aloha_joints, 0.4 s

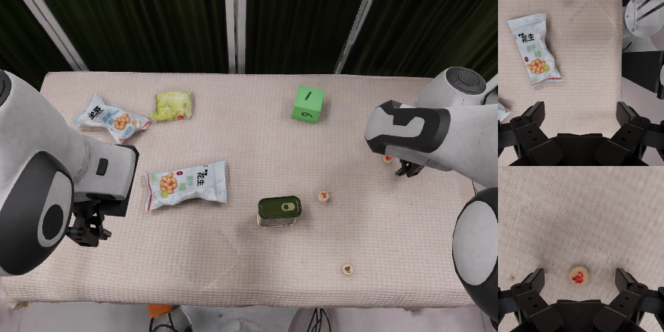R joints 0 33 -7 -118 8 150 7, 581 -328 18, 0 0 -100, -90 -43 0, 85. L joints 7 -39 -5 -159 -4 119 50, 324 256 267, -1 -1 -100, -100 0 1, 85. Camera 186 18 839, 38 2 -93, 9 -100 1
[0.116, -0.678, -0.085, -2.776, -0.074, 2.083, 0.867, 1.00, -0.003, 0.570, -0.120, -2.063, 0.137, 2.624, 0.116, 1.00]

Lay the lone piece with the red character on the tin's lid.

[0.115, -0.672, -0.086, -2.773, -0.073, 2.084, 0.863, 1.00, 0.006, 0.558, -0.121, -2.073, 0.131, 2.623, 0.131, 1.00]
